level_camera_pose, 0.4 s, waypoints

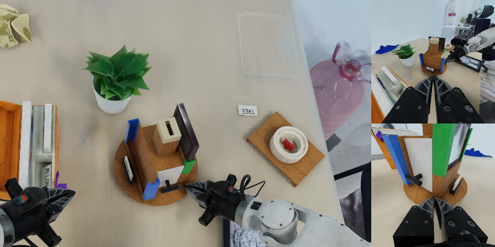R 228 1141 426, -73 49 47, 55 1 84, 0. L -56 939 319, 66 50 56, 65 0 -76, 0. Camera 1170, 17 87 47, 98 -19 0
R557785357427549547555501584000 L486735330566550556565500424000

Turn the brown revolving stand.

R562786367423550541547499588000
